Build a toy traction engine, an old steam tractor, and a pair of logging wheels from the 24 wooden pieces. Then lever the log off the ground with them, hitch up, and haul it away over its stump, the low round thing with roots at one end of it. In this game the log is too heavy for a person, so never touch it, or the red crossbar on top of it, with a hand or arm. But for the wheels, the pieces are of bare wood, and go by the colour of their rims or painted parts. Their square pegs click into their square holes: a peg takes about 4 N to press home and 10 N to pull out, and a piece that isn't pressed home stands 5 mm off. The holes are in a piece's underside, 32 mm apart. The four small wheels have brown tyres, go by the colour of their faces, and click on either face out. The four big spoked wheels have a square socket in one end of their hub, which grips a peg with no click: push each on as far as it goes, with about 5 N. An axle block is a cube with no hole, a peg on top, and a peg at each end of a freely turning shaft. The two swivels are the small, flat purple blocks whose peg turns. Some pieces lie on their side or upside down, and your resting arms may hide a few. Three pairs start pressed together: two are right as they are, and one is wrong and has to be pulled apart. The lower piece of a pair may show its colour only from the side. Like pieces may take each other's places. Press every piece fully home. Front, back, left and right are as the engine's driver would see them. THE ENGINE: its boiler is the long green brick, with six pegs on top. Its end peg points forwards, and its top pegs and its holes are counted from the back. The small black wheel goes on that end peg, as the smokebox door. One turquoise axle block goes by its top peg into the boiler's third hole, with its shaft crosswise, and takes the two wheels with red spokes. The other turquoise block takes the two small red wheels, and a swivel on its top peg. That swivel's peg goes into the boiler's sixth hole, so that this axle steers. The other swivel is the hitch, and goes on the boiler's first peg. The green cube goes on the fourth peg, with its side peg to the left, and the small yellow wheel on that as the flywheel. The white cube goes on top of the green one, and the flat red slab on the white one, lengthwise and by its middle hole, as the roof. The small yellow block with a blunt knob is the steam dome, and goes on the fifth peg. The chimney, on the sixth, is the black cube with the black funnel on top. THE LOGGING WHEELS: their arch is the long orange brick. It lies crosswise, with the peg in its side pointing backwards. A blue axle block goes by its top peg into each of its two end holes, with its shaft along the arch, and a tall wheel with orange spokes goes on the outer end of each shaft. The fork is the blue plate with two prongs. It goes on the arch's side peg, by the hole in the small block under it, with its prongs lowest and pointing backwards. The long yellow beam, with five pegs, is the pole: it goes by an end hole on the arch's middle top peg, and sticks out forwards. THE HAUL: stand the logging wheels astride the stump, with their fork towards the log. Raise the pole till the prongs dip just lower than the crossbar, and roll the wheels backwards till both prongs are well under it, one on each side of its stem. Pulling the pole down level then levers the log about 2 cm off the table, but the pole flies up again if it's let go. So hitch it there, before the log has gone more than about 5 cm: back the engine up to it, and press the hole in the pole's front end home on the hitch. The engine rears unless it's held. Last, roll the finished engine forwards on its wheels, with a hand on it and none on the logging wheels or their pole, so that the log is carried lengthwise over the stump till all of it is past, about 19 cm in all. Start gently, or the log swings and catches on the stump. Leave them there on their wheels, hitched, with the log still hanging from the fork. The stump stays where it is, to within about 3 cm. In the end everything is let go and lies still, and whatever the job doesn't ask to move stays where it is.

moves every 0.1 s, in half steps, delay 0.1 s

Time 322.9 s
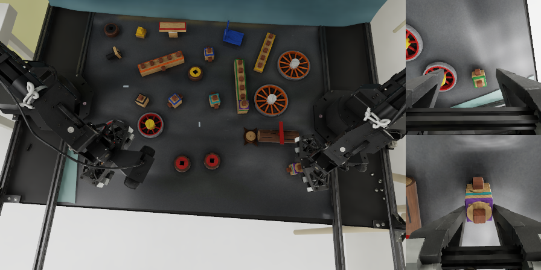C574 R574693284500600506513506401030 L444667284500600494456494410060

R467452477478534511490 L582564460472522465495
R449464468465554516490 L608578459464524454500
R428478465457566518490 L631574468463524440500
R422486465453568520490 L639566480465522429500
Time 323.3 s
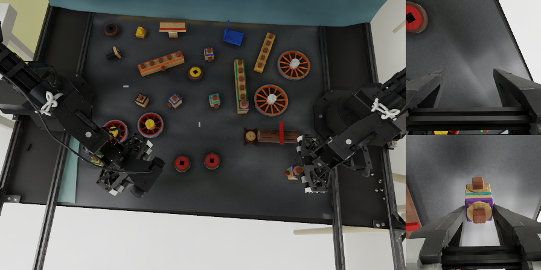C574 R567686278492599490488489401030 L462680276522594473440491421056

R421486471449570518490 L636546506474516419500
R423484475447568516490 L629528528482508415500
R418480498451572516490 L612506553494502410500
R412476512453574516490 L597494568502500410500
